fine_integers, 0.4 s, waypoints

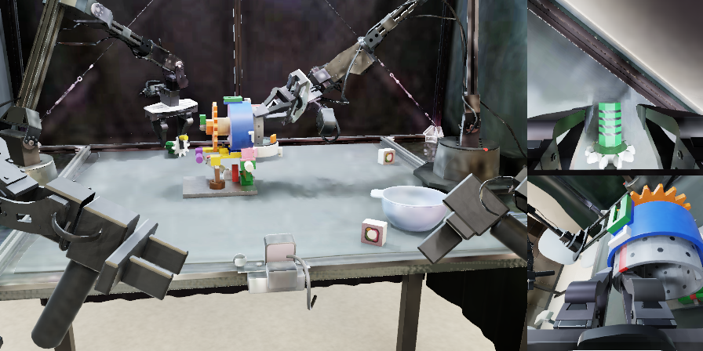R 39 -17 171, -46 83 -32, 68 10 -72, 3. L 386 193 33, 19 9 -98, 61 -79 5, 47. Camera -1022 106 369, 95 -11 -30, -12 -99 0
3856,-1669,17051,-15628,-10807,-1336,342,38618,19309,3332,-29338,-10109,-3318,4658

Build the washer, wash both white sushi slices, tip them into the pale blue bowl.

3782,-1662,17047,-15753,-10782,-1223,0,38323,19686,2507,-29227,-9980,-3018,4572
